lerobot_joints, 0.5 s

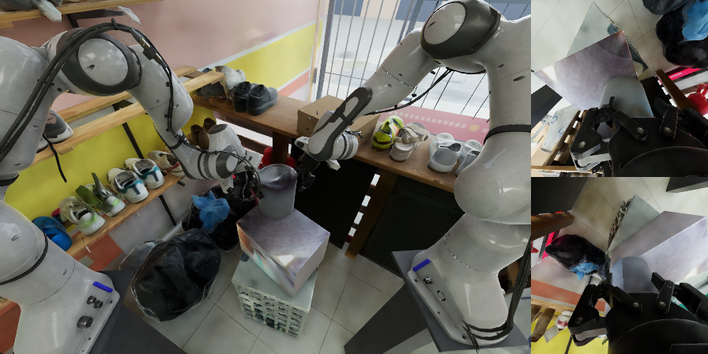R joints -4 47 29 -126 -6 171 -73, 460 -166 -86, -6 33 -94, -100 -8 3, 88. L joints -29 47 -17 -117 -17 178 46, 426 13 -80, 5 -33 -94, 94 34 -7, 88. Camera -235 0 624, 73 -3 -69, -6 -100 -2
{"right_j1.pos": -4.0, "right_j2.pos": 47.0, "right_j3.pos": 29.0, "right_j4.pos": -125.8, "right_j5.pos": -5.9, "right_j6.pos": 171.2, "right_j7.pos": -73.3, "right_grip.pos": 99, "left_j1.pos": -29.0, "left_j2.pos": 46.9, "left_j3.pos": -17.2, "left_j4.pos": -117.3, "left_j5.pos": -17.0, "left_j6.pos": 177.9, "left_j7.pos": 45.6, "left_grip.pos": 99}

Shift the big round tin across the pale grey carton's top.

{"right_j1.pos": -12.4, "right_j2.pos": 41.6, "right_j3.pos": 35.8, "right_j4.pos": -133.5, "right_j5.pos": 4.9, "right_j6.pos": 173.3, "right_j7.pos": -63.4, "right_grip.pos": 38, "left_j1.pos": -15.1, "left_j2.pos": 43.7, "left_j3.pos": -29.4, "left_j4.pos": -125.3, "left_j5.pos": -27.5, "left_j6.pos": 181.0, "left_j7.pos": 39.1, "left_grip.pos": 39}
